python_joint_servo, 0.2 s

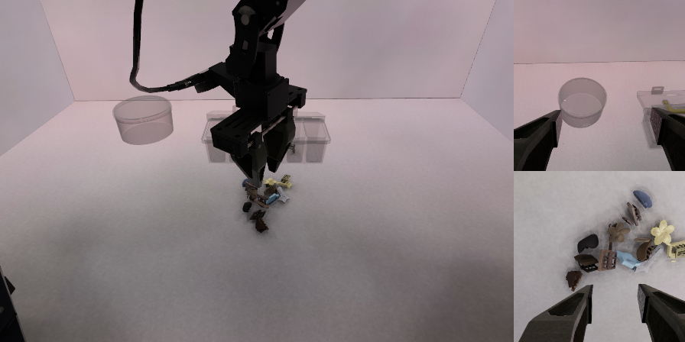R joints 50 22 20 -8 47 4, 254 2 84, 7 -3 -100, 81 -58 8, 33. L joints -5 -55 61 -5 19 0, 270 268 335, 90 -12 -42, -9 -99 10, 69. Camera -101 11 337, 81 1 -59, 1 -100 -1
right.servo_j([0.879, 0.390, 0.346, -0.142, 0.819, 0.067])
right.gripper.move(0.033)
left.servo_j([-0.087, -0.964, 1.058, -0.087, 0.335, -0.003])
left.gripper.move(0.069)

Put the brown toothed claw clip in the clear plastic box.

right.servo_j([0.910, 0.350, 0.406, -0.099, 0.806, 0.120])
